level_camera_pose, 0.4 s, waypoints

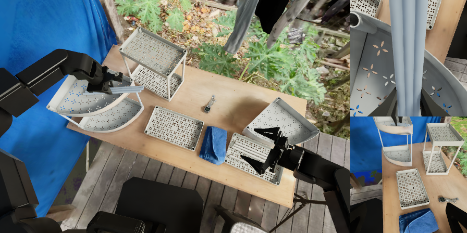R 239 627 129, -78 40 48, 53 0 85, 99. L -270 714 370, 24 97 -2, -8 0 -100, 26. Camera 1026, -1 94 34, 100 1 0
R560657282422540548553500585099 L432679343524597498492500400026

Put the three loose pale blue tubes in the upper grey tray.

R560657282422540548553500585100 L431679343524597498494500400020
